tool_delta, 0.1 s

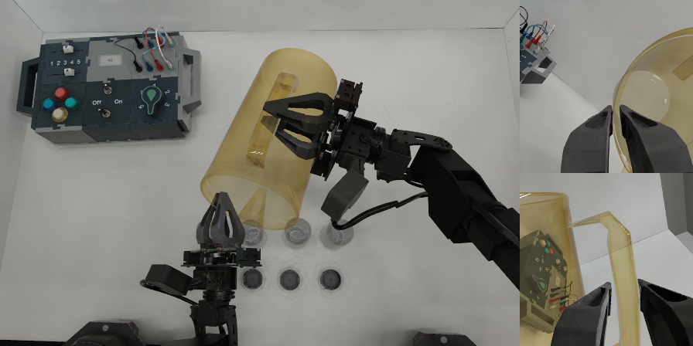R -4 476 207, -95 -3 31, 13 -94 32, 21. L -87 610 120, 0 -3 100, 72 -69 -2, 6. Camera 835, -4 96 26, 100 4 0

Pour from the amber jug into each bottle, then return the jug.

R494491494501495499479 L498496496498501503494
